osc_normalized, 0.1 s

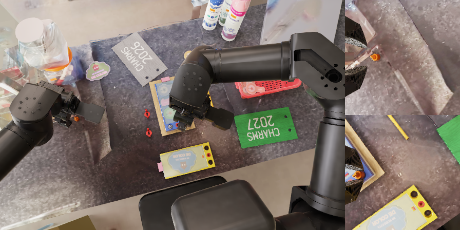R 354 -38 70, 0 -1 -100, -80 60 0, 16. L 477 337 57, 10 16 -98, -85 52 0, 35. Camera 166 54 931, 25 -6 -97, -25 -97 0

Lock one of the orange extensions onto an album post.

[0.000, 0.000, 0.000, 0.000, 0.000, 0.000, 0.95, 0.000, 0.000, 0.000, 0.000, 0.000, 0.000, 0.28]
